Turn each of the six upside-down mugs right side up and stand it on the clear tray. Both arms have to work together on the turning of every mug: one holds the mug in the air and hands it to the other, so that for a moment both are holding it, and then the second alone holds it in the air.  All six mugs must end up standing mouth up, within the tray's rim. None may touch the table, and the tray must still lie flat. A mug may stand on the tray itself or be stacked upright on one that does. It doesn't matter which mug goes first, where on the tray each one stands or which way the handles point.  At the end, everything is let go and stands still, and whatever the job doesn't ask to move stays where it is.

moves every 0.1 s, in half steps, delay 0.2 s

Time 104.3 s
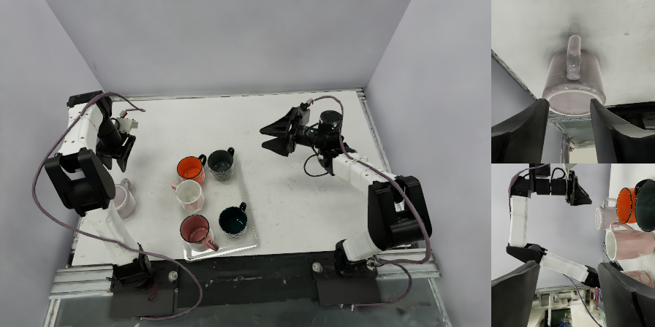C559 R506668374407511535511599498057 L386700364495600493599504483042

L500514472484502493500
L500514472484502493500
L500514472484502493500
L500514472484502493500
L501512476486502495500
L503510480490502495500
L505506488494502498500
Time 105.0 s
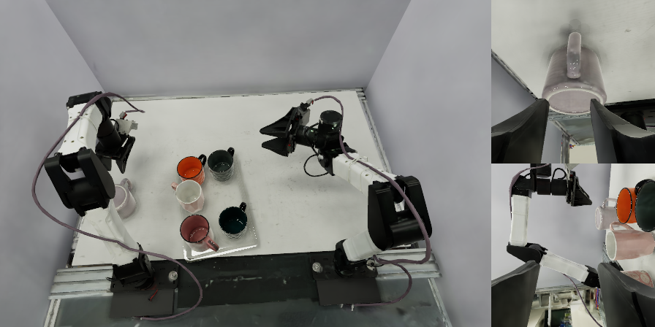C559 R506668374407511535511599498057 L385701362496599489599502483042

L505504490
L505504490
L505504490
L505504490
L505504490
L503520490
L502534494
L502556498498500500500
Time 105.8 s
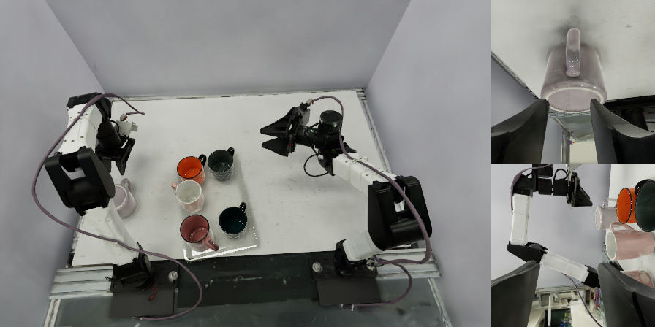C559 R506668374407511535511599498057 L386702361496599487598501483042

L497570510
L496580508506498504500
L494586506508498504500
L492582496508498504500
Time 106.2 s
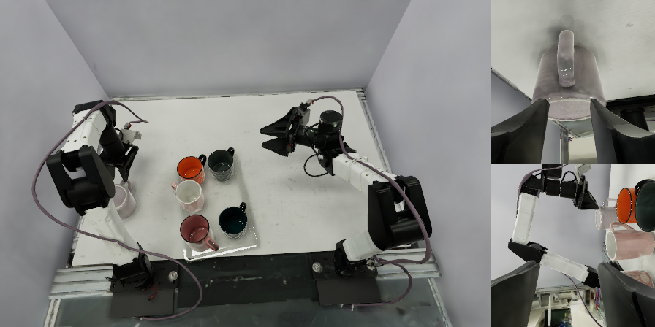C559 R506668374407511535511599498057 L387712357498598482598499483042

L489574489510498505500
L487554487512498505500
L485534487512498505500
L486510499514500505500
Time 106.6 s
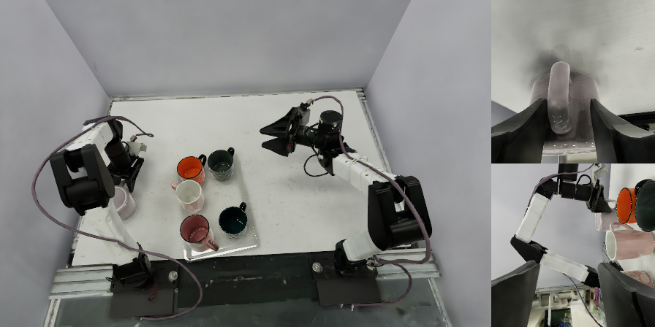C559 R506668374407511535511599498057 L387725352499598480599498483042

L487492509516500505500
L489484515514500505460
L491484516512500505460
L493484514512500505473
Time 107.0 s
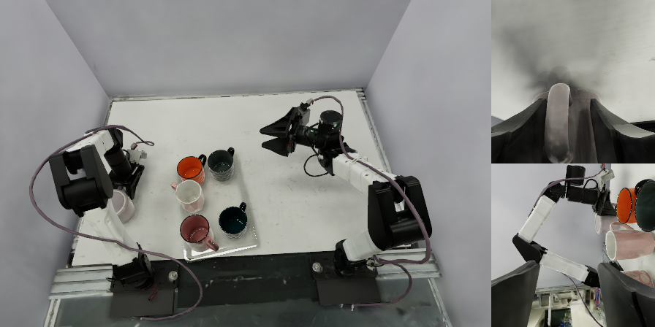C559 R506668374407511535511599498057 L386727351498598481599498483028

L495484512510500505485
L495484512510500505485
L495484512510500505485
L495470512510500503490
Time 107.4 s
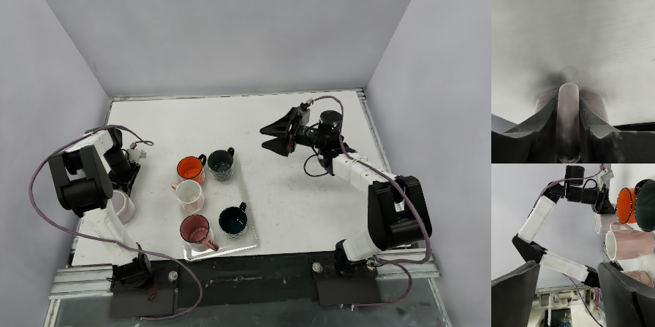C559 R506668374407511535511599498057 L386727351498598481599499483016

L495456510510500503490
L496428506512498503490
L496400502514498501490
L496402498512498501490
L504390494512496495490
L517388487511496487490
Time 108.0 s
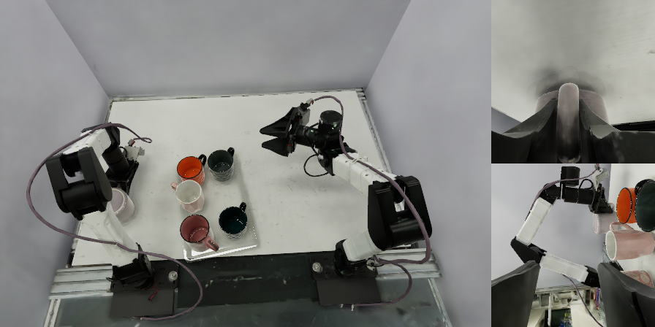C559 R506668374407511535511599498057 L385719353497599489599501484016

L525386485511496481490
L535380488515496477490
L545378488517496473490
L555378489520496469490
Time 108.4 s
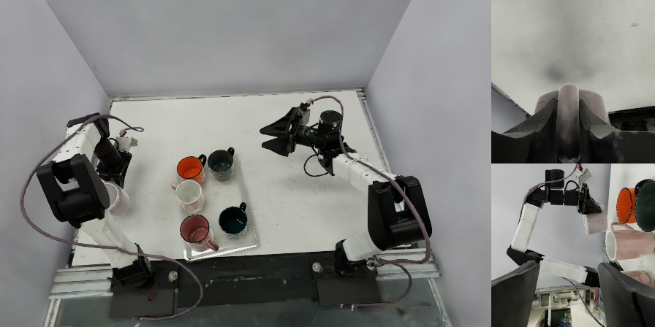C559 R506668374407511535511599498057 L386706354504600495599495486016

L547406489513496475490
L556414493514496471490
L568418498516496469490
L576414504520496467490
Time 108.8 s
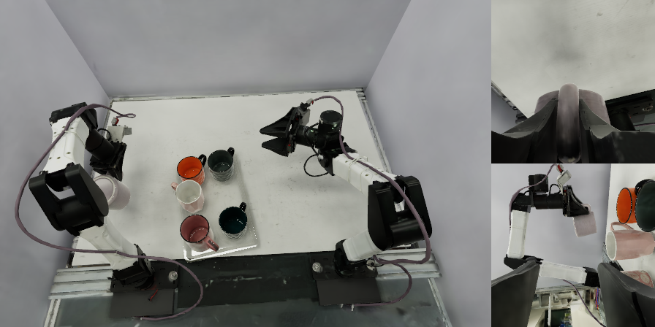C559 R506668374407511535511599498057 L392695354515599502598485486016

L588410511524496463490
L597410515526494461490
L597418515522494461490
L605420518520494459490
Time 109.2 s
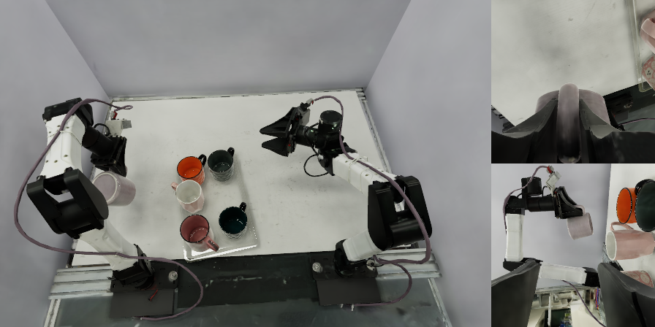C559 R506668374407511535511599498057 L400687356528595511595474485016

R500500500500498500500 L605418520520494455490
L601418522520494457490
R498500500500492500500 L605412522523494453490
R496500498500490500500 L609406524523494451490
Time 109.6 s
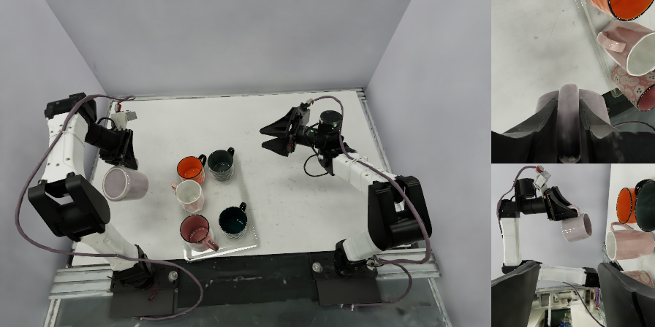C559 R506668374407511535511599498057 L410683358540590516591462483016

R496500498500486500500 L609406526523494451490
R492500500500484500500 L613404530525494449490
R492496500502482498500 L614402534527494447490
R490494499504482498500 L612402534527494447490
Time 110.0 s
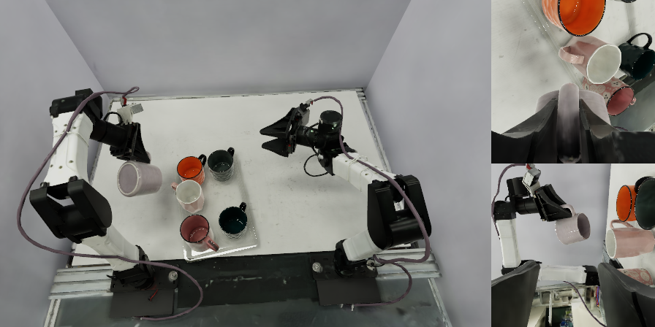C559 R506669374406511533510599497057 L421676361553582521585450482016

R490494497504482498500 L614404532525496445490
R490496497502480500500 L617410530523498443490
R490498497500480500500 L615414528521498443490
R488498497500480500500 L617414530521502443490
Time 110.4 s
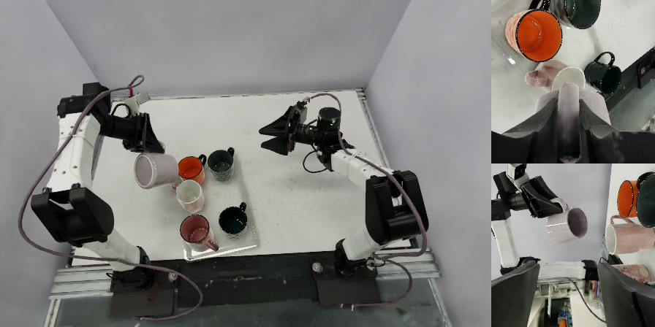C559 R505669374404511527511599498057 L434669365564571529577439479016

R488496495502480500500 L616408532525504445490
R488496493502480500500 L613404530527506445490
R488496495502480498500 L613400530527508445490
R488498495502480498500 L613396528525510445490
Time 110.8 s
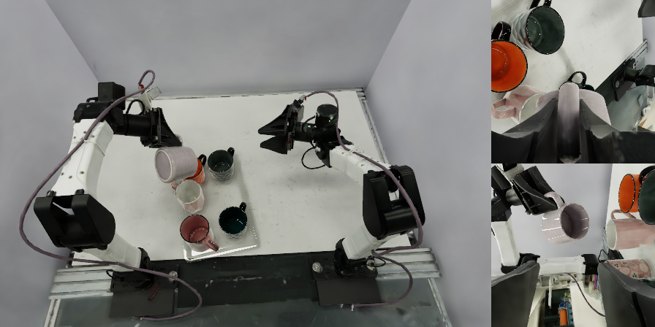C559 R504669374403510521510599499057 L449666370575557534566428476016

R488498495500480500500 L607394526527514447490
R488500493500480500500 L601392522527516447490
R488500491498480500500 L591394517527518449490
R488498491500480500500 L579396512525518453490
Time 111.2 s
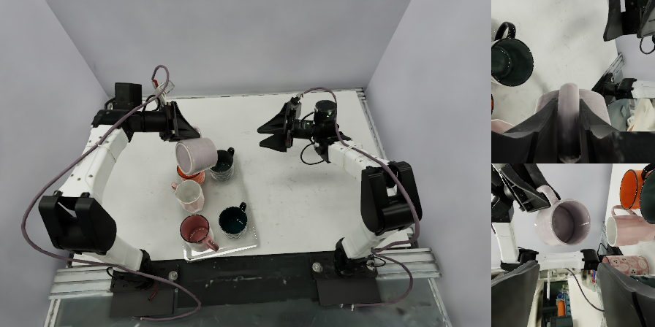C559 R503669375402510516511599500057 L462662375582543537554420472016

R488496491500482500500 L566402506524520459490
R489498489500482500500 L558410501522520461490
R489498489500482500500 L550422499518522463490
R489498489500482500500 L546432497516520465490
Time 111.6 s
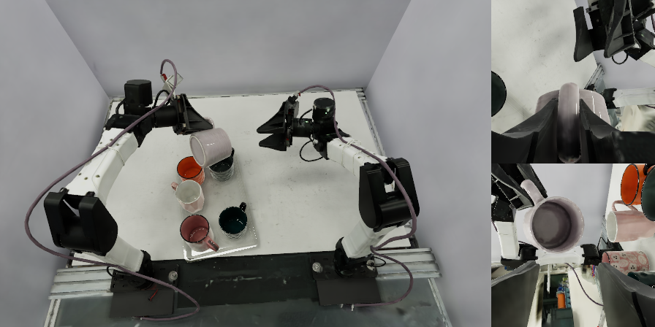C559 R503668375401511512511599500057 L469655378587531538544417467016

R488498491500482500500 L542436494516520469490
R489498489500484500500 L538440494516520471490
R489500489500484500500 L532442492515520475490
R489500489500486500500 L530442492515520477490
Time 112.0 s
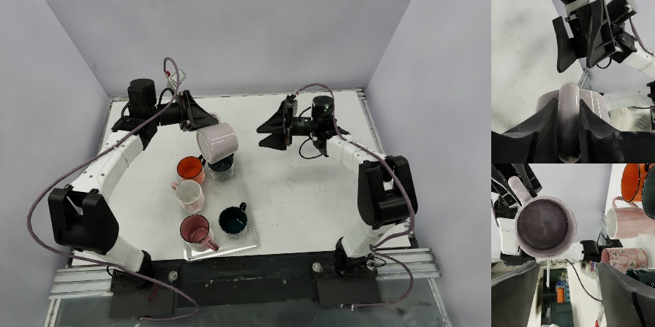C559 R503668375401511509511599501057 L473653379591520536534413464016

R489498489500484502500 L531446490513520477490
R489498489500486502500 L527448487513520479490
R489496489500486502500 L523452485513518483490
R489496489500488502500 L519456485513516487490
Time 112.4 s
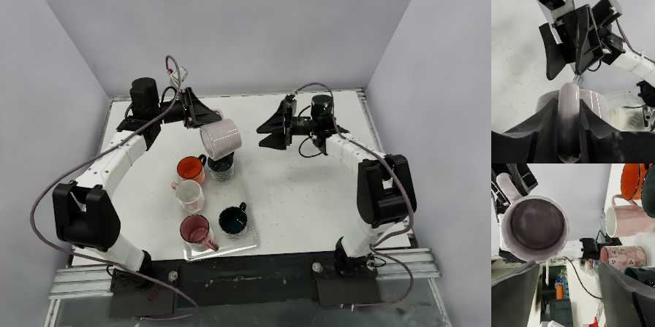C559 R502669375401511507511599501057 L475651380593515533528412462016

R488496491500488500500 L515458485513514489490
R488496491500488500500 L515460485513512489490
R488496491500488500500 L515462485511512491490
R489498489500488502500 L513464485511512491490
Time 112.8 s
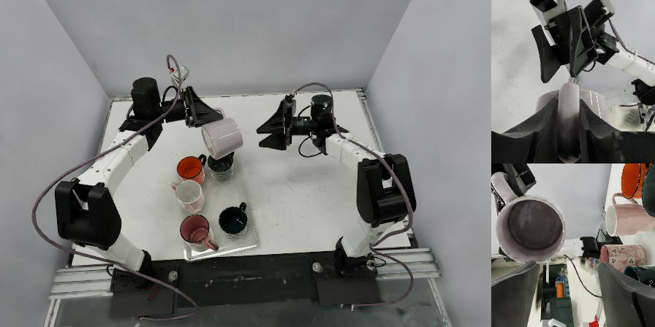C559 R502669375401511507511599501057 L476650380594513532525411461016

R489498489498488502500 L513464485511512491490
R489498489498490502500 L513464485511512491490
R489498489498490502500 L513464485511512491490
R489498489498490502500 L513466487511512491490
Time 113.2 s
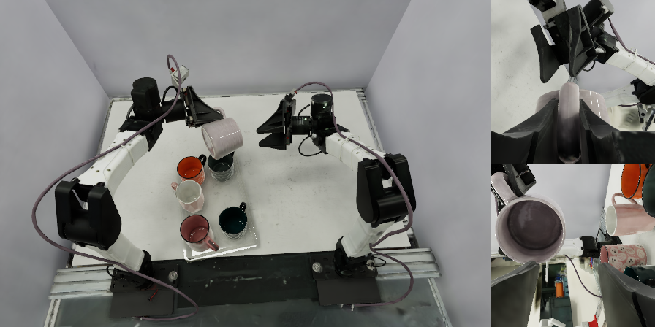C559 R502669375401511506511599501057 L476650380594512532525411461016

R489498489498490502500 L513466487510512493490
R489498489498490502500 L513466487510512493490
R489498489498490502500 L513466487510512493490
R490498491500490502500 L513466487510512493490
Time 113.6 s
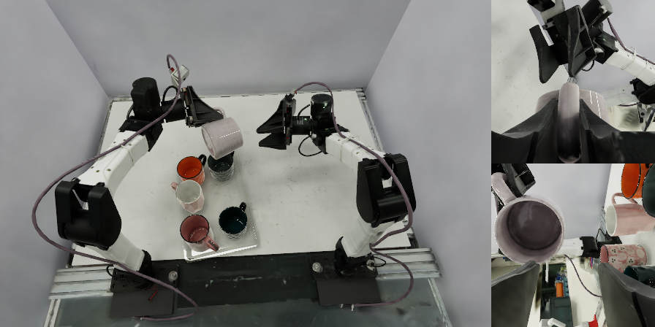C559 R502669374401511505511599501057 L476649380594512532524411461016

R494496496500494502500 L513466487510512493490
R498494500 L513466487510512493490
R500494500 L513466487510510493490
R500494500 L511466489510510493490
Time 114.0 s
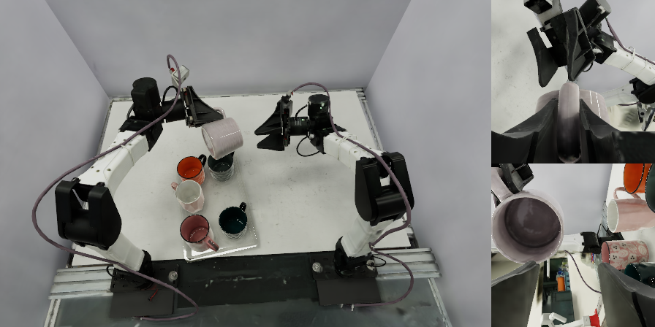C559 R501669373401510502510599501057 L476650380594512531524411461016

R500494500 L508468492510506493490
R500494500 L504470496510504495490
R500494502 L504474498510502495490
R500494502 L504476498508502496490
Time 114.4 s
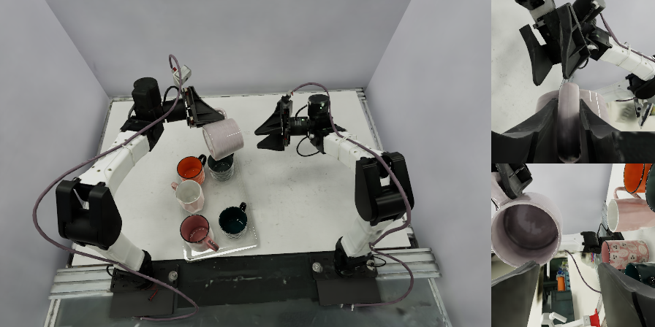C559 R501669373401510502510599501057 L477648378595510528521411460016

R500494502 L504476498508502496490
R500494502 L504476498508502496490
R500494502 L504476498508502496490
R500494502 L504476498508502496490
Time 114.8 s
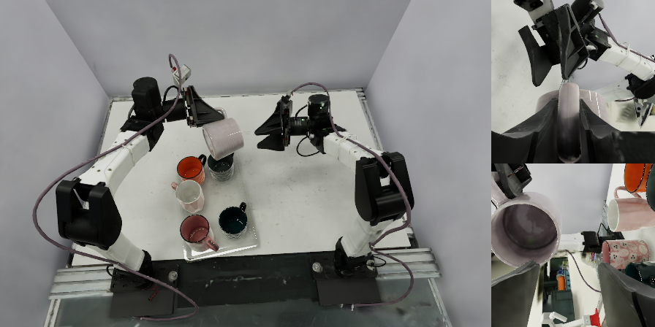C559 R501669373401510502510599501057 L477648378595510528521411459016

L504476498508502496490
L504476498508502496490
L504478498508502496490
L502480498508502496490
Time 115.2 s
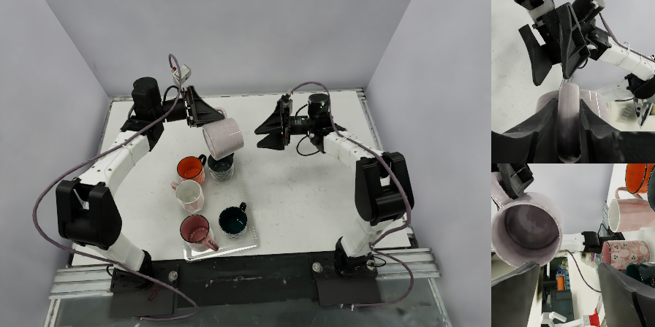C559 R501668374401510502510599501057 L477648378596509528521411459016

L500482500506500498490
L500486500
L500488502
L500488502
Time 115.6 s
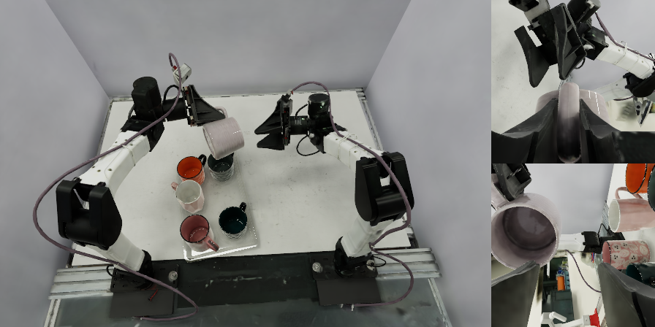C559 R501668374401510502510599501057 L478647378596508527520412458016

R490490503500498498500 L502488502
R480478505500496498500 L504488504
R454478494498494498500 L506488504
R433490478494492498500 L506488506
R445508479490494495500 L504488508
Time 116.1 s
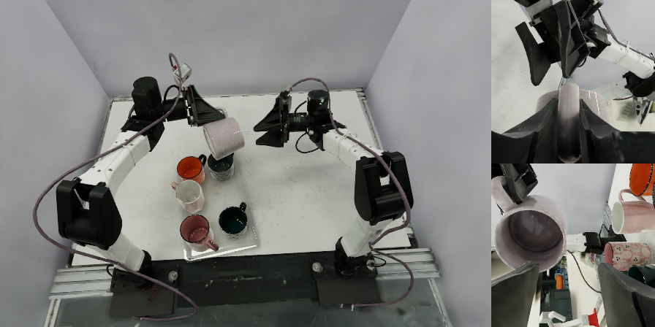C559 R497663373400509499509599505057 L478647378596508527519412457016

R441514483490500495500 L503488510
R441512489494508496500 L503490510
R444510491496510498500 L505492512
R449512489498510498500 L507490512
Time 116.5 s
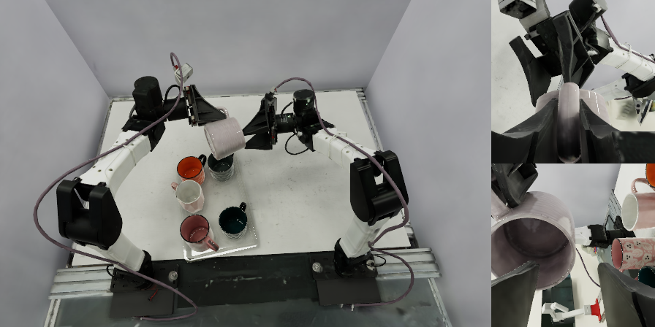C559 R487663368401510493510600502057 L479646378596508526519412457016

R472516500498510498460 L505490512
R489522509496512496460 L503490512
R499524512494512496460 L499490512
R499518510496510496481 L499498510
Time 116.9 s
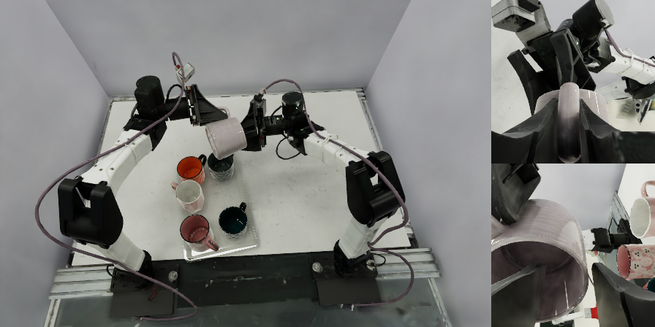C559 R482663366401510493510600502017 L480645378596507526518412457016

R500516508498508498487 L499502510
R502512506500508498494 L499506510
R502512506500508498494 L499506510
R502512506500508498494 L499506510
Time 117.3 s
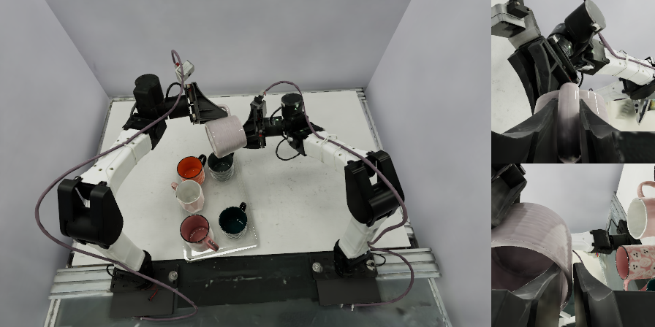C559 R482664366401510494510599501008 L480644378596507526518412456016

R502504504502506500494 L497514512
R502496504504506502494 L497524514500494504490
R502494502504506502494 L497524512500496504517
R502496504504506502494 L497522512498496504517
R502494502504504502494 L497522512498496504516
R502490500504502502494 L497522510
R502488500506502502494 L497522510
